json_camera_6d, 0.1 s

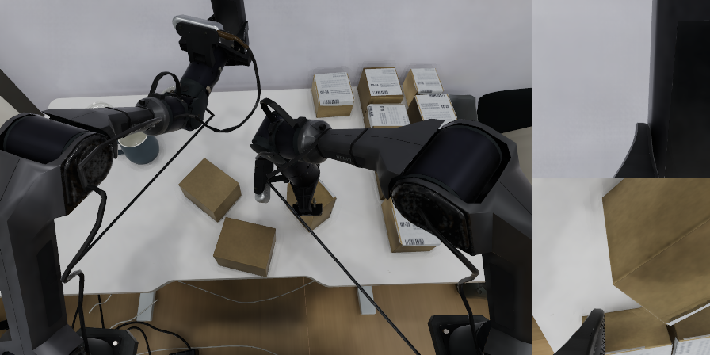R 99 21 680, 39 37 84, 3 -92 39, 99. L -74 -305 656, 34 -86 37, 94 29 -18, 62. Camera 770, -3 -48 -88
{"right": {"position": [0.099, 0.021, 0.680], "rotation": [-0.921, 0.125, 0.369, 0.032, -0.919, 0.392], "gripper": 0.099}, "left": {"position": [-0.074, -0.305, 0.656], "rotation": [-0.050, -0.413, -0.909, 0.940, 0.289, -0.183], "gripper": 0.062}}

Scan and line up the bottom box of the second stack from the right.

{"right": {"position": [0.102, 0.023, 0.683], "rotation": [-0.900, -0.096, 0.425, 0.269, -0.889, 0.370], "gripper": 0.100}, "left": {"position": [-0.072, -0.304, 0.656], "rotation": [-0.050, -0.414, -0.909, 0.940, 0.288, -0.183], "gripper": 0.045}}
